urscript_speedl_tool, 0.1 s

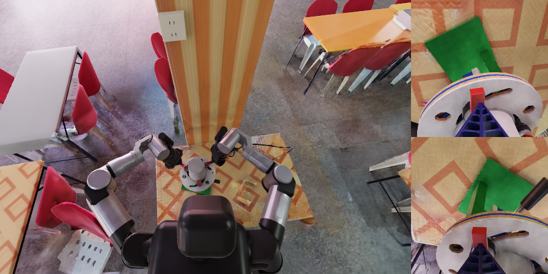R 24 1031 401, -22 98 4, 31 11 -94, 0. L -166 1032 391, 23 97 10, 55 -22 81, 0. Camera 1314, -2 88 48, 100 2 0

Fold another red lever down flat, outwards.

speedl(in_tool([0.006, 0.000, 0.002, 0.00, 0.00, 0.00]), a=5) # right
rq_move(255) # right
speedl(in_tool([0.000, 0.000, 0.000, 0.00, 0.00, 0.00]), a=5) # left
rq_move(255) # left
